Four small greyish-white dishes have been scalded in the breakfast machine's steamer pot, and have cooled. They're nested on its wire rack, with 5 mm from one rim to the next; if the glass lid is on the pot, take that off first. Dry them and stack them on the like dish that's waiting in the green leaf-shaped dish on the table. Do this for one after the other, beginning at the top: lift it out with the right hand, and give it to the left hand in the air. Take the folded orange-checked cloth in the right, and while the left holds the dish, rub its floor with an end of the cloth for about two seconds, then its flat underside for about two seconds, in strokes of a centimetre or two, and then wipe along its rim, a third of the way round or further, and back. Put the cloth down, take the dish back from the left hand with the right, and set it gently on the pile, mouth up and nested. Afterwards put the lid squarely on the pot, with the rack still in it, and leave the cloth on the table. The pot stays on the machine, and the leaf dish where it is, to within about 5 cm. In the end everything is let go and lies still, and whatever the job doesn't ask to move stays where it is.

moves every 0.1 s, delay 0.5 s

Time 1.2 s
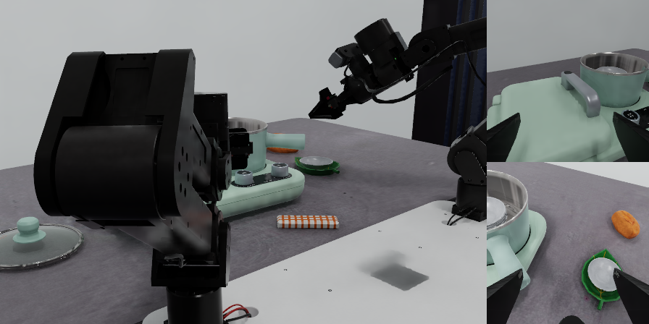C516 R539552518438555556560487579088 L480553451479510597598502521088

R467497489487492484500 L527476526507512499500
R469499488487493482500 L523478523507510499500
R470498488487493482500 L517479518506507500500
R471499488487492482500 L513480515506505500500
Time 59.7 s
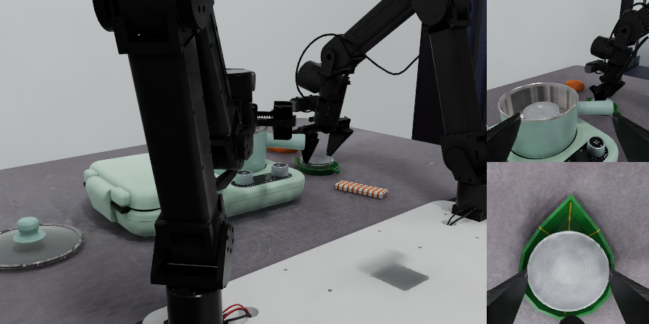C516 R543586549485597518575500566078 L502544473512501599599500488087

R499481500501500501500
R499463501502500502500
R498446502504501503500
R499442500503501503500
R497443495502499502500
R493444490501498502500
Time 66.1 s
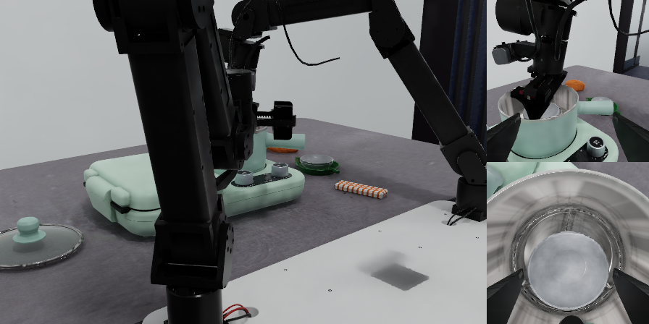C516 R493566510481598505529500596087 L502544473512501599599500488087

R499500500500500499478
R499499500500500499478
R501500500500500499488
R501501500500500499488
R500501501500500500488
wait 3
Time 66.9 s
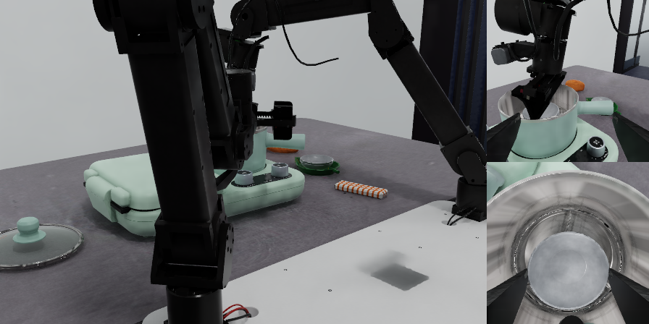C516 R493566510481598505529500596078 L502544473512501599599500488087

hold
R502488500
R503476499
R508460497
R513452496500498499490
R523458488500496498490
R532468481500493497490
R523483470500492498490
R511492465500492500490
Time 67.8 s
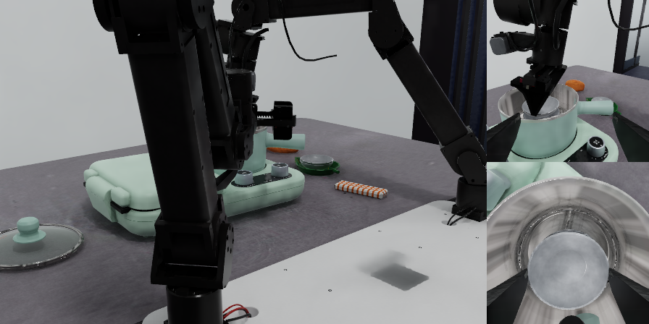C516 R493560510481598505529500596078 L502544473512501599599500488087

R503499472500494500490
R501499478500496501490
R501498481500497501490
R501497481500497501490
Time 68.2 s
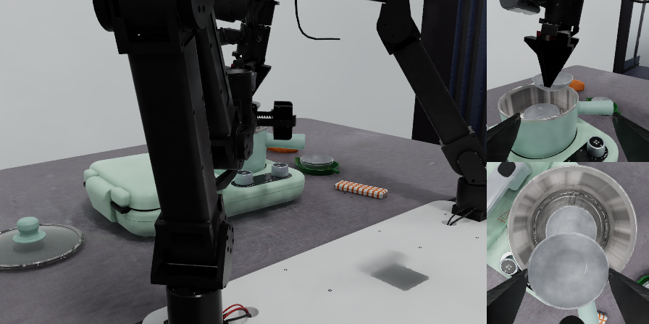C516 R501545506482598505524500597078 L502544473512501599599500488087

R500497487
R500498491500499501490
R501498491
R501498491500499502490
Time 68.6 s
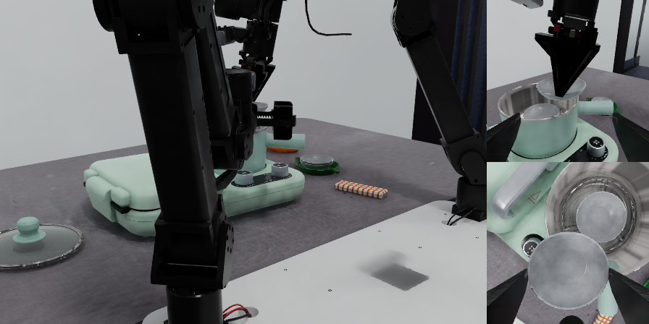C516 R503545495482598502516501599078 L502544473512501599599500488087

R500497491500498502490
R499497494
R500498493
R500498493501499501490
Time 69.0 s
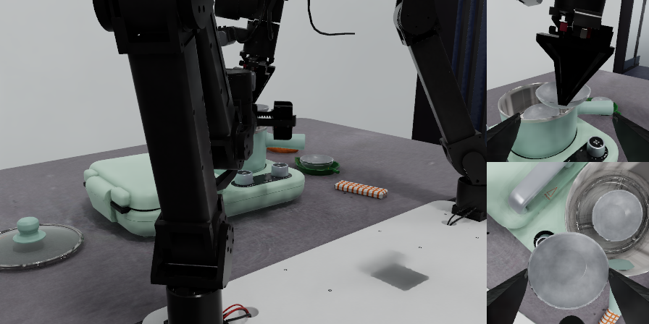C516 R503545489482598501513501599078 L502544473512501599599500488087

R500497494
R500497497
R500497500
R500497501
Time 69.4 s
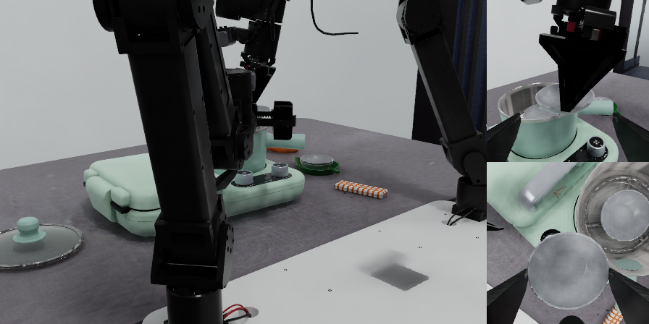C516 R504545486482598501511501599078 L502544473512501599599500488087

R500497500
R500497500
R500497501
R500498501
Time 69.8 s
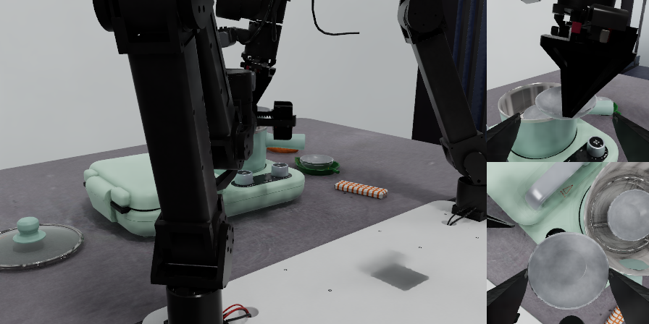C516 R504545484482598501510501600077 L502544473512501599599500488087

hold
hold
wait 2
L501500511
L502500520499500500500
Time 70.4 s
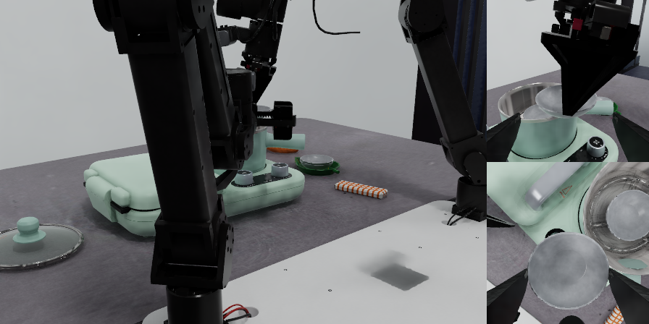C516 R504544485481598501510501600077 L502544473512501599599500488087

L502497523
L501495515
L501495512
L501495513501500499500
L502495513
L501496510
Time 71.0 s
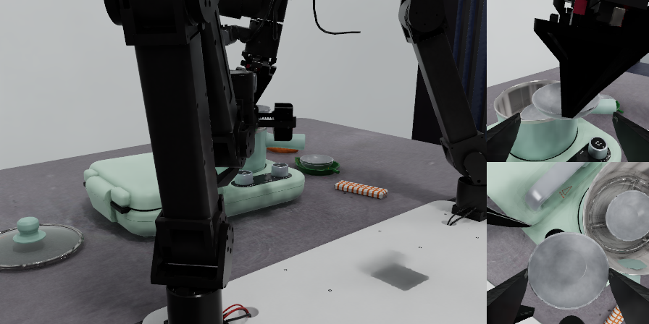C516 R504544485481598501510500600077 L502546477512503599599501488087

L501496509
L500496507
L500495507
L500495508
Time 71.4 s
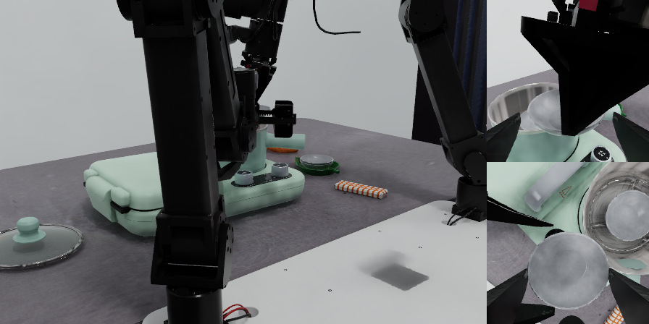C516 R504544485481598502510500599077 L503546482512504599599500488087

L501495509
L501496506
L500496503
L500496502501500499478
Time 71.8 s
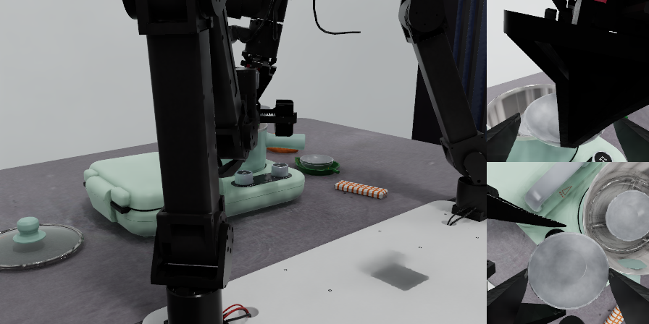C516 R504544485481598502510500599077 L503546484511504599599500489087

L500496502501500499478
L500496502501500499488
L500496502500500499489
L500496502500500499489
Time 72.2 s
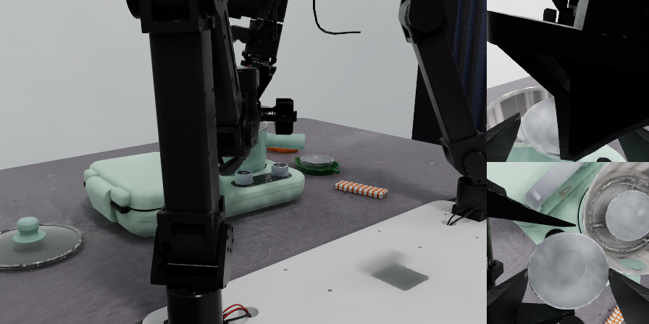C516 R504544485481598502510500599077 L503546486511504599599500489087

L500497501
L500498501
L500498501
L500497501
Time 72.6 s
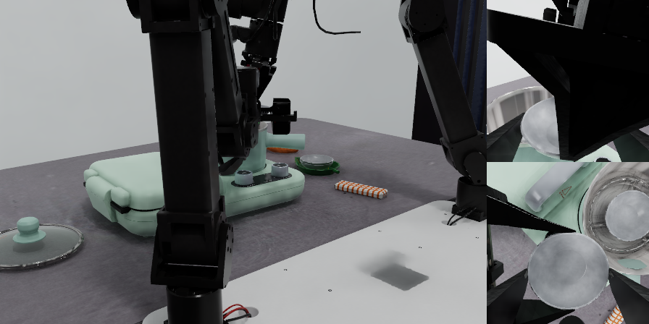C516 R504544485481598502510500599077 L504546486511504599599500489077

L499498500
L499498500
L499498500
L499498500
L499498500
hold
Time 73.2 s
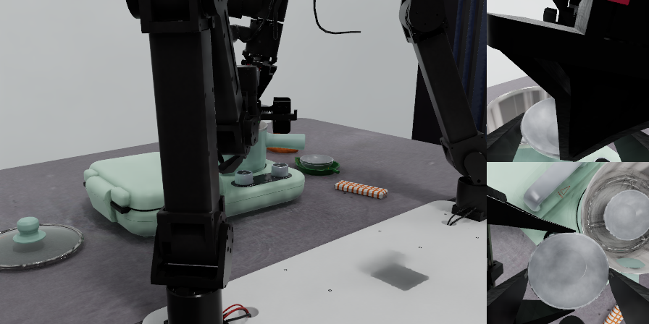C516 R504544485481598502510500599077 L504546487512504599599500488077

hold
R500500499499500500514
R500500499499500500511
R500500499499500499508
L501506499
R502500502 L501507499
R502500502 L501506500
R508488503501501502492 L501505499
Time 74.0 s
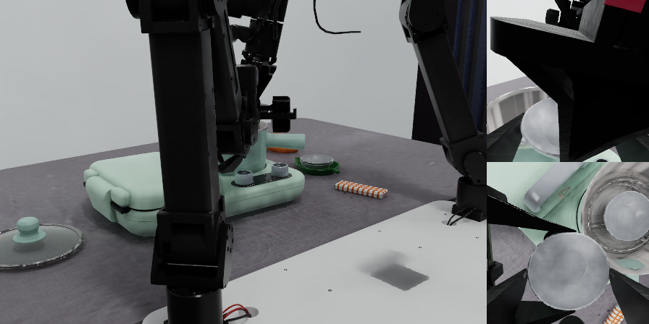C516 R504544485480598502510500599083 L503544487511503599599498489077

R515476503501501503492 L501503499
R526483507501503507495 L501502499
R533498510502505509500 L500502500
R531506513502506511500
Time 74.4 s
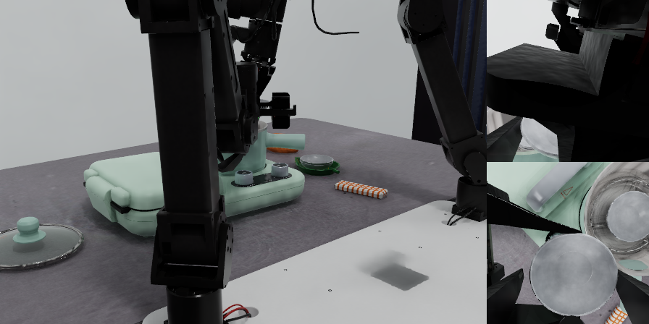C516 R503544484481598501510501600087 L503544487511502599599498489077

R527508514503506512500
R530511514504507511500 L498498500
R528510513504507512500
R516505511503505509500
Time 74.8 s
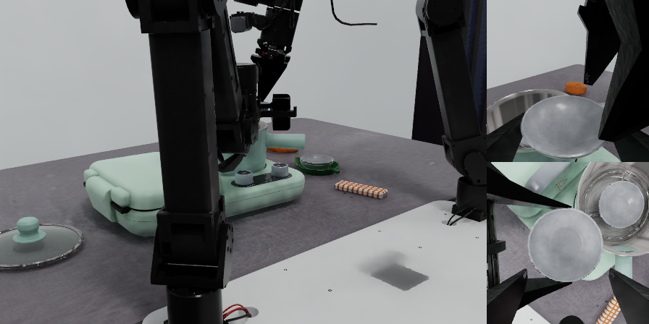C516 R511539486476597503512500599079 L504544487512503599599498488077

R516507511503506508479
R522513511503507508479
R528514512504508508489
R517508510503506507500
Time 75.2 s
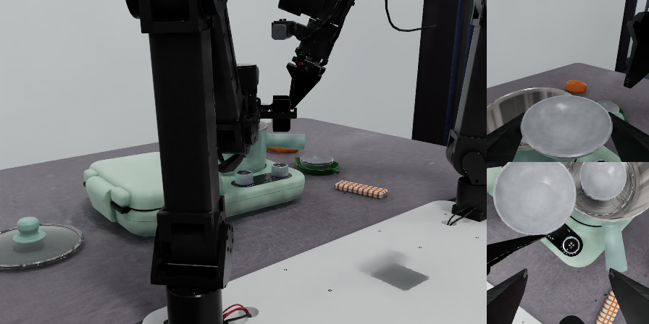C516 R525544490464593507520500598079 L504545487511504599599499489077

R516510509503507506500
R521515510503508506500
R527519511503509505500
R516511509503507505500
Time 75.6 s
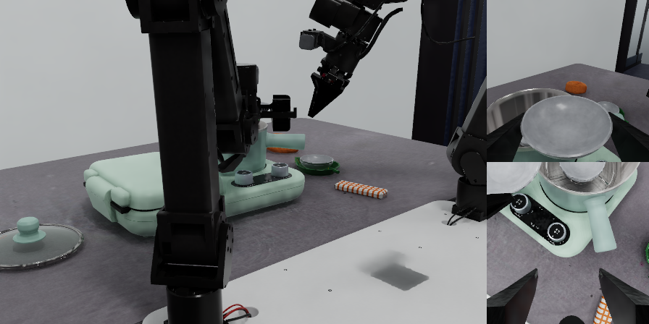C516 R535549493457589513528500596059 L503545487511504599599499489077

R516511509503507505500
R521515511503508506500
R527519512504509505500
R517511508503506504500
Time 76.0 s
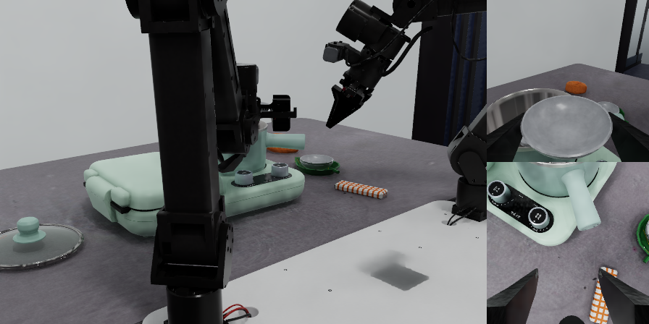C516 R544555496452586519536500593059 L503545487511503599599499489077

R516512508503506505500
R519518510504507506500
R522522510503507505500
R514522509503505504500
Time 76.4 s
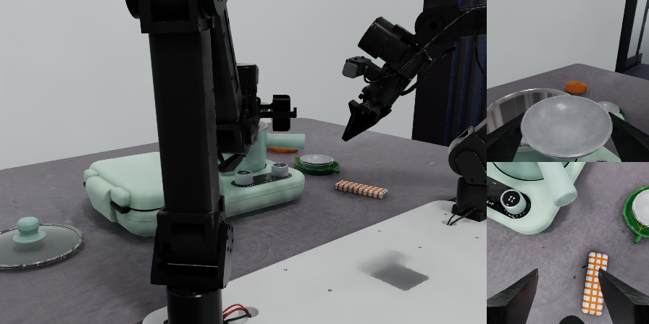C516 R553562499450583526546500589059 L503545487511503599599499489077

R506521507503503503500
R502518507503501503500
R500509506502501503500
R497507505502500503500
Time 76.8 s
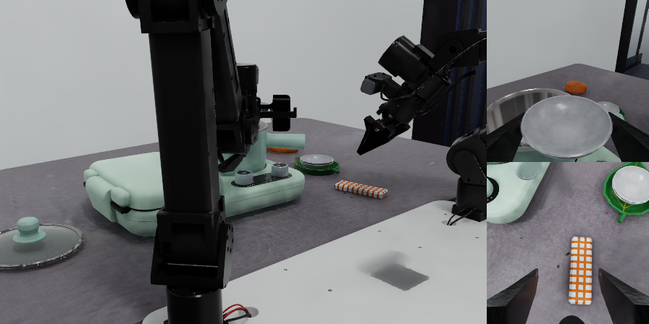C516 R561570502450580533555500584059 L503545487511503599599499489077

R495507504502499503500
R496507504502499502500
R496505504
R496505503
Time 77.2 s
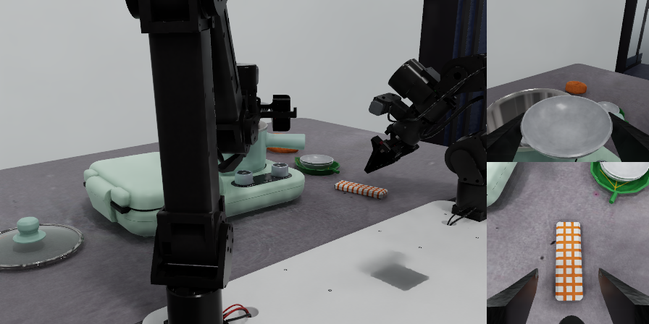C516 R565579504450579537559500581059 L503545487511503599599499489077

R496502502
R497501503
R497503503
R496504503
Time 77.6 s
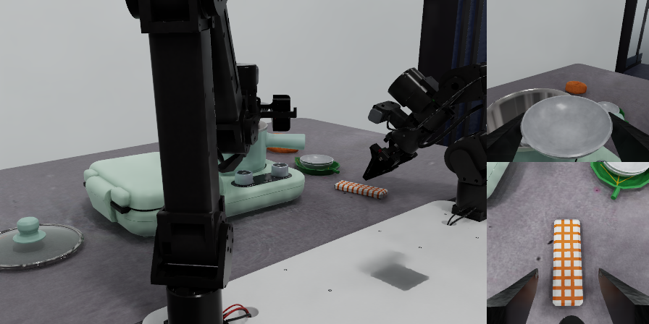C516 R565583505450578537559500580059 L503545487511503599599499489077

R496501503
R497498503
R498497502
R498498501
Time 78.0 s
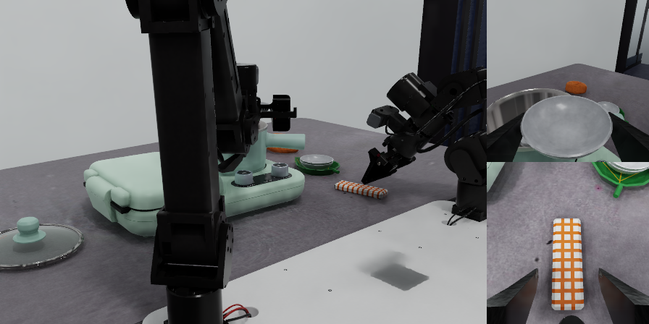C516 R564585505449578537559500581059 L503545487511503599599499489077

R498498501
R499498502
R499498502
R499499501
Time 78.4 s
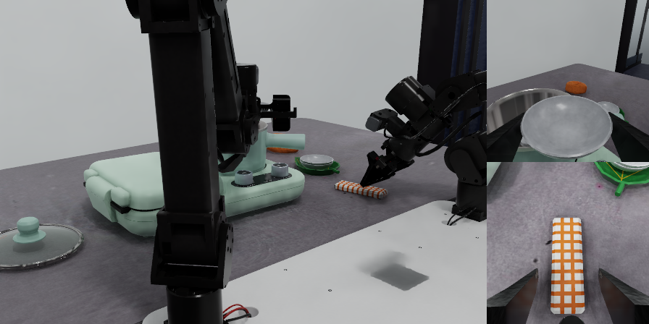C516 R564586506449578537559500581059 L503545487511503599599499489077

hold
R497504501
R496509502
R496509503
R497505503
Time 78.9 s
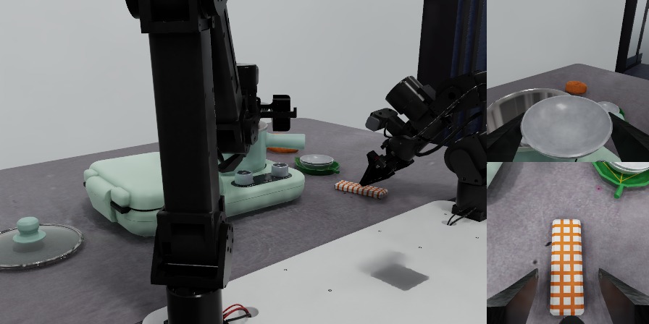C516 R564586506449577538559500581059 L503545487511503599599499489077

R497504503
R497505503
R497506503
R497504502
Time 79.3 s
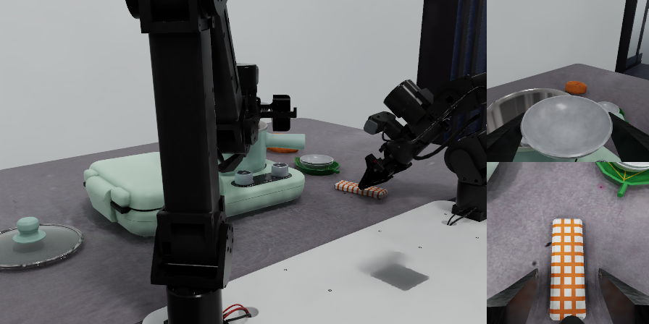C516 R563588506449577538559500581059 L503545487511503599599499489077

R498503502
R498504502
R499503501500500500462
R499501501500500500462
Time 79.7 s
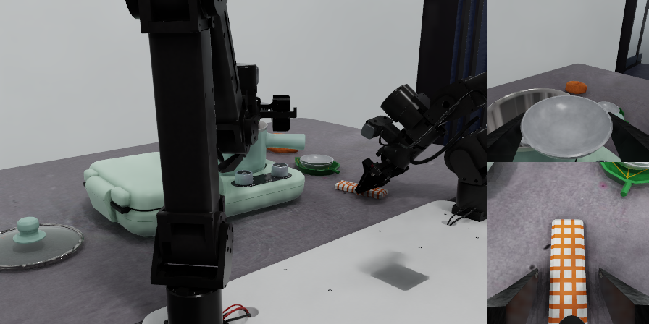C516 R562590507448577538559500581059 L503545487511503599599499489077

R500501500500501500477
R501501500500501500489
R501501500500501500489
R501501500500501500489
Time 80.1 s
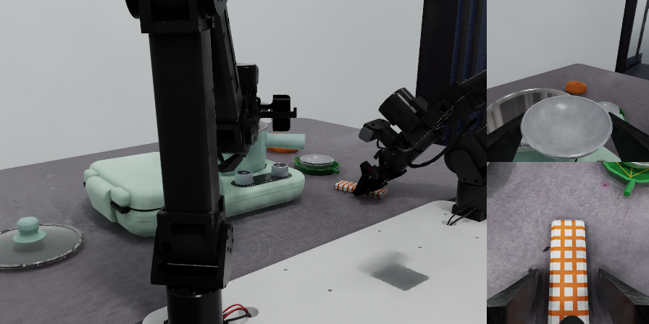C516 R561592508448577538559500581051 L503545487511503599599499489077

hold
hold
hold
hold
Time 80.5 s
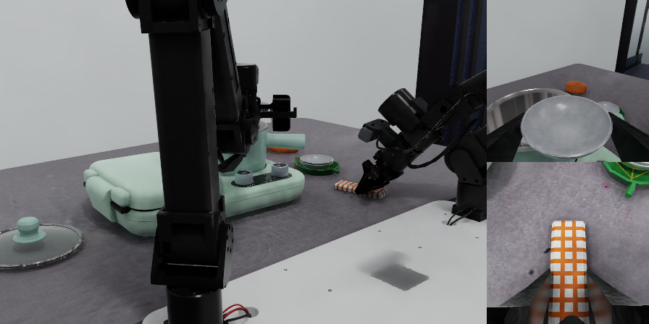C516 R560592508448576538558500581033 L503545487511503599599499489077

R500486499500499499490
R499471498
R498469499
R495471494499496498490 L500501500502501513490
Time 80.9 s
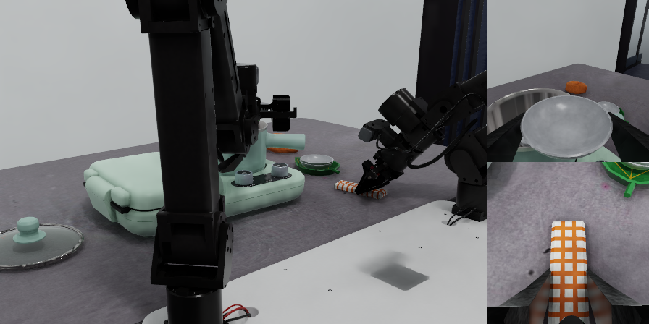C516 R560592508448576538559500581033 L503545487511503599599499489077

R491470490498494497490 L500501500503501526490
R488465489498493498490 L501500500504501533490
R493478492499496498490 L501500500503501525490
R490481489499494497490 L501500500503501525490
R485478485498490496490 L501501500503501530490
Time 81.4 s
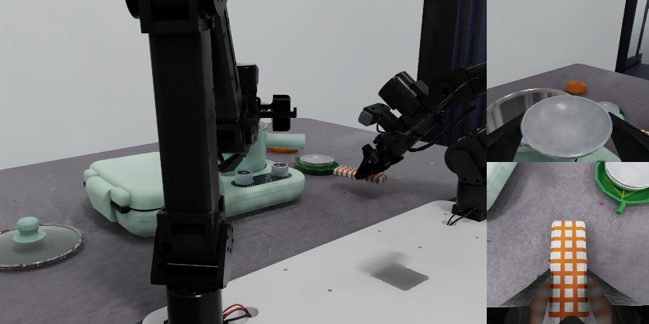C516 R560583507448576538558499582033 L503545487511503599599501489077

R479472483498488497490 L501501500504501534490
R486481487499492497490 L501501500503501525490
R486482486499492497490 L501500500503501525490
R483478484499490496490 L502500499503501529490
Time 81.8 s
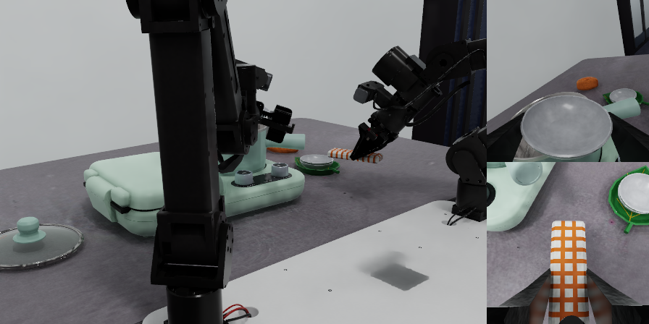C516 R556572503447578532550499586033 L503545487511503599594533488077

R479473482498488497490 L502501499503501533490
R487482487499492497490 L501501500502501524490
R486483486499491497490 L501502500502501526490
R482479483498489496490 L501501500503501532490
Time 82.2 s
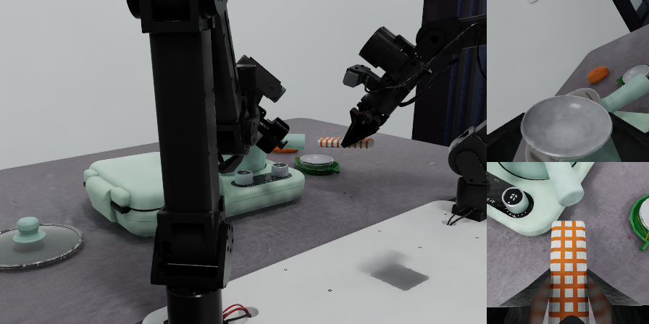C516 R550564498447581524539499592033 L503545487512503599576565489077

R478475481498488497490 L501501500504501536490
R478479483498490497490 L501501499503500523490
R480484486499492498490 L501501498502500510490
R483487489499494499490 L501500498502500502490
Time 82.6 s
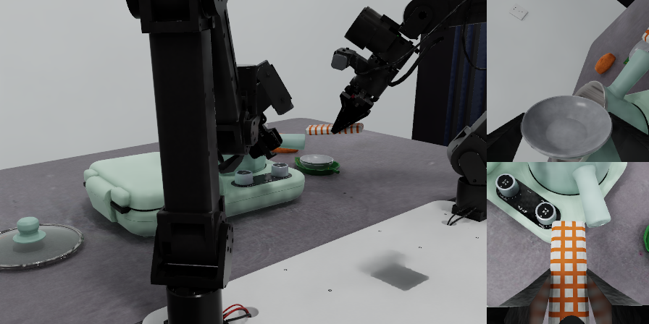C516 R543556492448584516528498596033 L503545487512503599549587491077

R489490493499496499490
R490492494
R490494494
R489494495
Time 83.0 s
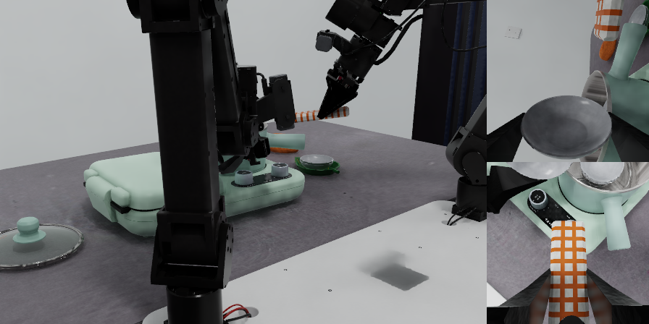C516 R535548487450586509516499599033 L503545487512503599517598495077

R491495497
R493494498500499500490
R495496499
R495497499
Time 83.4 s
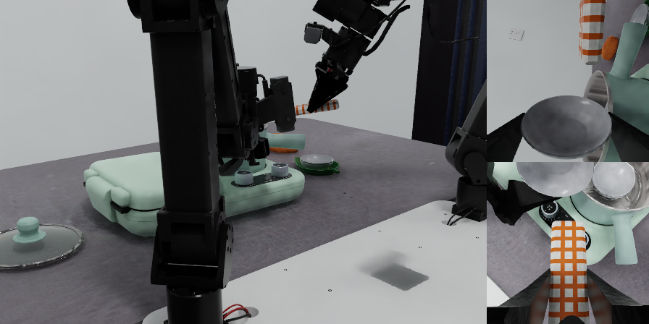C516 R530545484451587506511499599033 L503544487512502599516599496077

R494496498
R492495498
R495496499
R498498500
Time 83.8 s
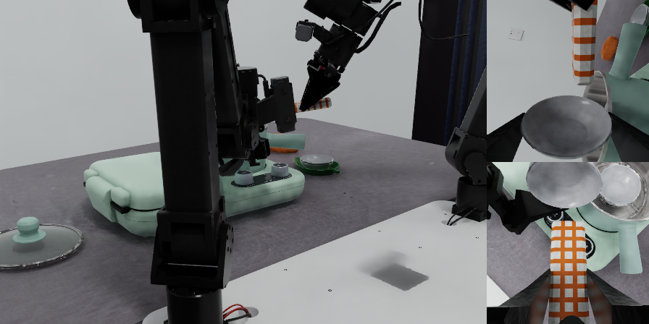C516 R527544483451587505510500599033 L503545486512502599516599496077

hold
hold
R499498500
R499498500
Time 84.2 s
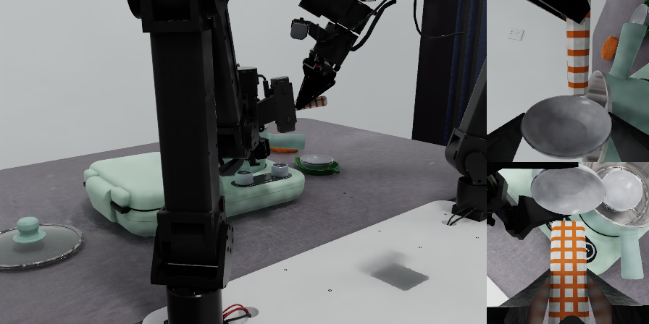C516 R525543482452587505510500600033 L503545486512502599516599496077

hold
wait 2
R489500499
R479501498
R476502498
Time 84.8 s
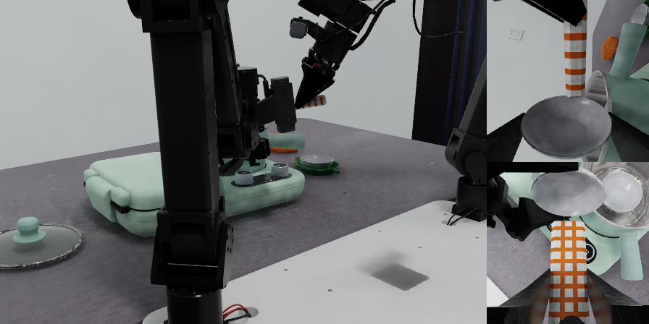C516 R524543482451587505510500600033 L503545486512502599516599496077

R477500499
R481499500
R486500500
R493500504
R497499509
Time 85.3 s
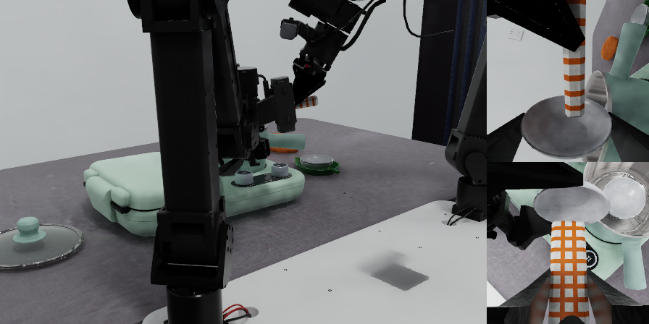C516 R520543482452588505509500600033 L503545486512502599516599496077

R499499511 L502499500
R499499513 L502499500
R498499504 L502499500
R496499495 L502499500
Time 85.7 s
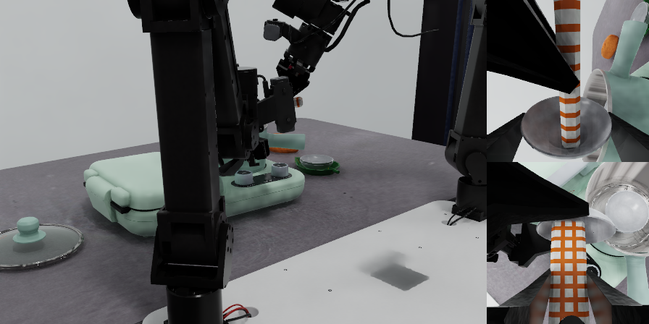C516 R514544482452588505510500600033 L502545486511502599516599496077

R495498490 L502499500
R495499487 L502500500
R496499496
R498499505
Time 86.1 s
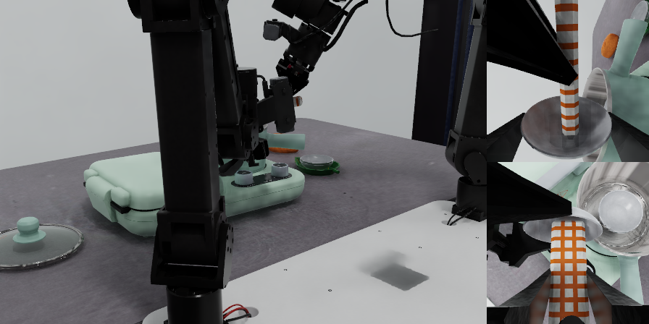C516 R514544485453588505510500599033 L502545487511502599516599496077

R498499509
R499499512
R498499504
R496499495
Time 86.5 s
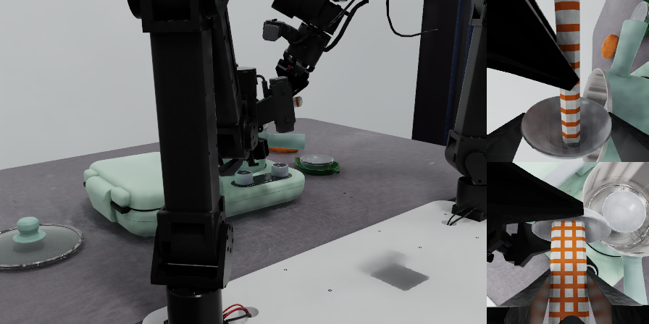C516 R514544483453588506510499599033 L502545486511502599516599496077

R495499491
R495499488
R496499496
R498499505
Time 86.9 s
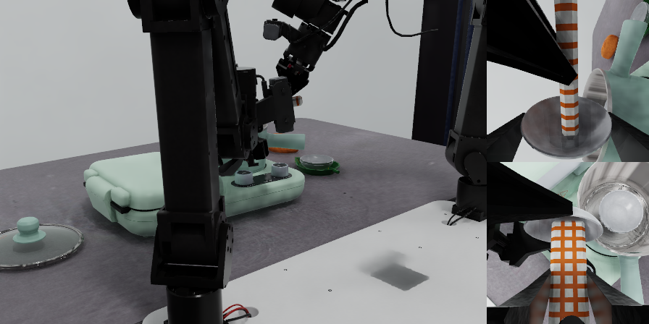C516 R514544485453588505510500599033 L502545487511502599516599496077

R498499510
R499499513
R498499504
R496499495
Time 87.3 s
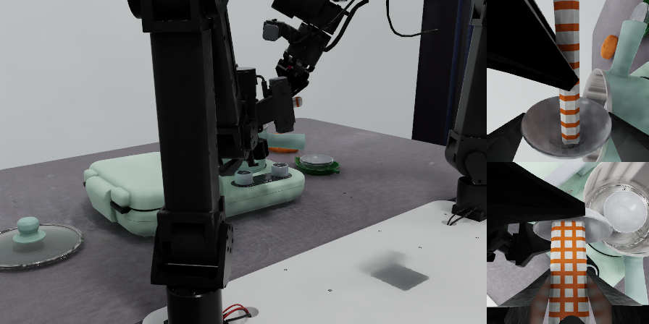C516 R514544482453588505510499600033 L502545487512502599516599496077

R496499490
R495500487
R500499493
R504498499
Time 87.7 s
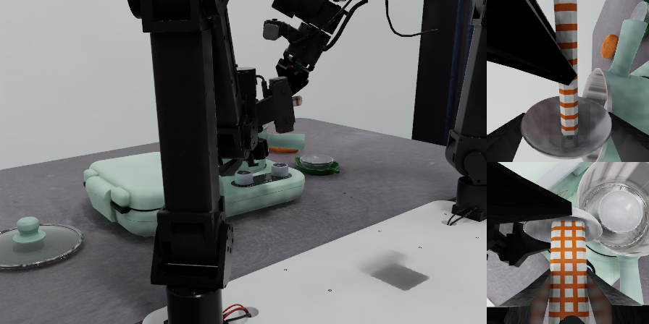C516 R514544485453588505510500599033 L502545487511502599516599496077

R506498502
R507499502
R508500502
R508500502
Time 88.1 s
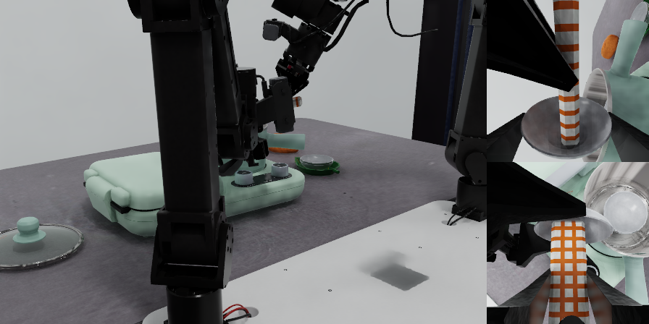C516 R514544482452588505510499600033 L502545487511502599516599496077

R507501501
R504502500
R502502500
R501502500
